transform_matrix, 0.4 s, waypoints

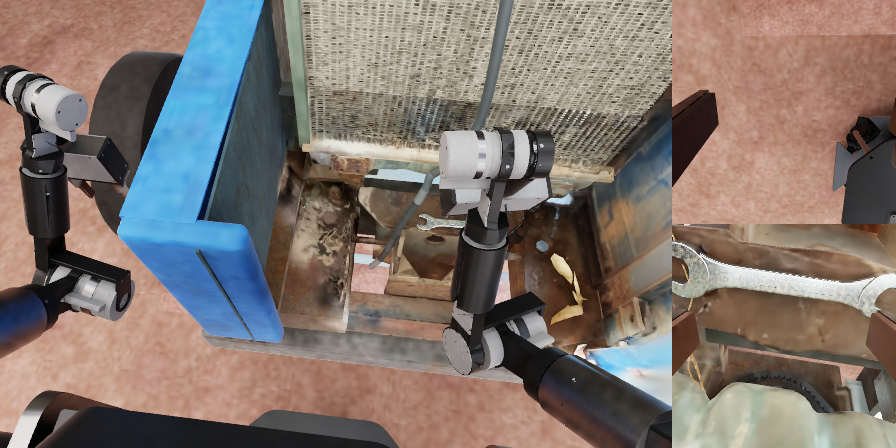R 495 -241 83, 31 -1 -95, -16 99 -6, 73. L 495 461 18, 2 0 -100, -3 -100 0, 74. Camera 61 -46 772, 48 6 -87, 11 -99 0
right matrix: -0.939 -0.160 0.306 0.495 -0.170 0.985 -0.006 -0.241 -0.300 -0.057 -0.952 0.083; gripper: 0.073
left matrix: 0.999 -0.026 0.020 0.495 -0.026 -1.000 -0.004 0.461 0.020 0.003 -1.000 0.018; gripper: 0.074

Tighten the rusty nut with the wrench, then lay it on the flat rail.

right matrix: -0.813 -0.529 0.241 0.502 -0.525 0.847 0.089 -0.242 -0.251 -0.054 -0.966 0.059; gripper: 0.074
